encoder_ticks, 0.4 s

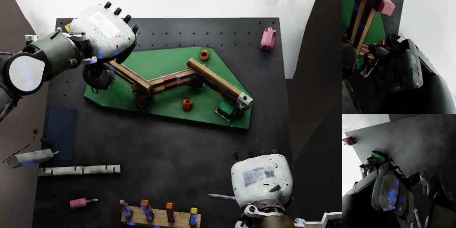R joints -40 -58 20 -97 -70 41, 307 -148 46, 5 44 -89, -100 4 -4, 13, tips 41 90 64, 42 51 69, 23 74 2, 36 73 -13, 47 71 -29. L joints 13 -71 85 133 -12 -63, 551 86 112, -16 -36 -92, 86 -50 5, 20, tips 35 -94 75, 32 -47 77, 25 -73 17, 41 -70 5, 56 -67 -8. Camera 153 -24 854, 38 1 -93, -4 -100 -3
1594,1386,2275,946,1248,2516,13,41,90,64,42,51,69,23,74,2,36,73,-13,47,71,-29,2196,1240,3014,3562,1906,1326,20,35,-94,75,32,-47,77,25,-73,17,41,-70,5,56,-67,-8

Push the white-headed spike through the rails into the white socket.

1684,1347,2287,1003,1236,2304,0,41,90,64,42,50,69,23,74,2,36,73,-13,47,71,-29,2279,1374,2811,3538,2078,1297,27,35,-95,75,32,-47,77,25,-73,17,41,-70,5,56,-67,-8
